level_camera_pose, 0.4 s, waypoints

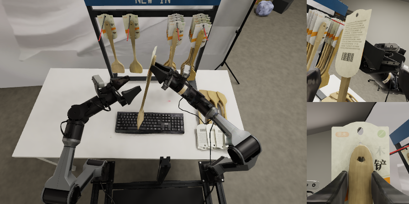R 8 499 461, -79 -45 41, 23 40 89, 27. L -82 515 388, 82 -8 56, 49 -39 -78, 99. Camera 1016, 0 86 51, 100 0 0
R502625365421455541523540589027 L479629347582492556549461422099

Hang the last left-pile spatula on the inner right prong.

R508635371434457562555530578000 L474627354566490575570473434058
